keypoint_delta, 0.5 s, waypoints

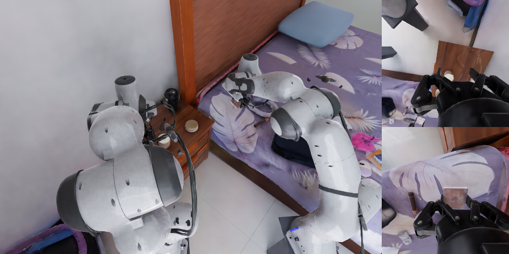R 282 976 952, 0 100 9, -54 -8 84, 69. L -220 844 594, 0 100 0, -86 0 51, 89. Camera 1053, 0 79 62, 100 0 0

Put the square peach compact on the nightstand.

R501499499478497534521503466 L500501499
